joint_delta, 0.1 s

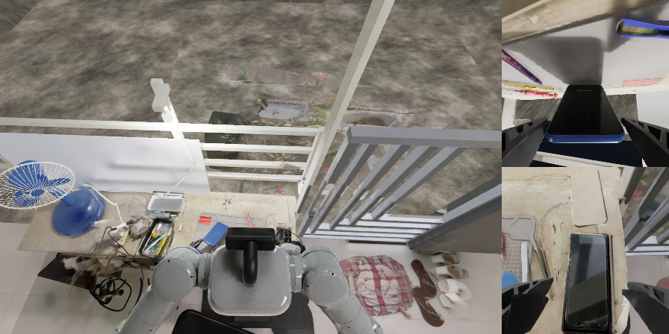R joints -129 -57 63 -134 52 33 -58, 209 -157 102, 50 -4 -87, -8 -100 0, 74. L joints 145 -56 -85 -99 163 25 8, 204 215 74, 82 -39 -42, 43 90 0, 71. Camera -112 -11 1338, 52 2 -86, 3 -100 -1

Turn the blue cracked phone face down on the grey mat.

R500500500500500500500501 L510511501482503444486459
